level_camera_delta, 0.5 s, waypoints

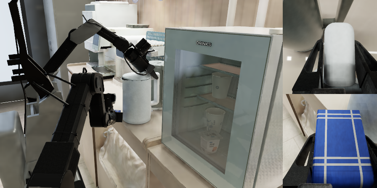R -124 447 951, 10 38 92, 99 -1 -10, 52. L 68 287 1076, 61 70 36, 51 0 -86, 32. Camera 494, 0 33 94, 100 -1 0

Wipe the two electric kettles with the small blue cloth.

R505361503496500501459 L493522490497502508468
